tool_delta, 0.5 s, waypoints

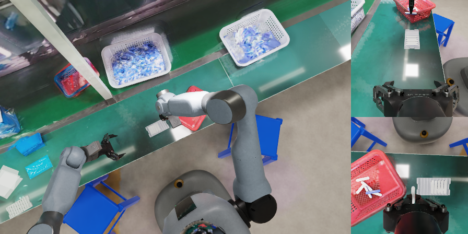R -37 1219 273, -2 100 4, -90 0 -44, 8. L -287 1254 134, 50 82 27, 47 0 -88, 103. Camera 1303, 0 98 22, 100 0 0

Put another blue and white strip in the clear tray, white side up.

R512556550500485498494 L500500500500500500500
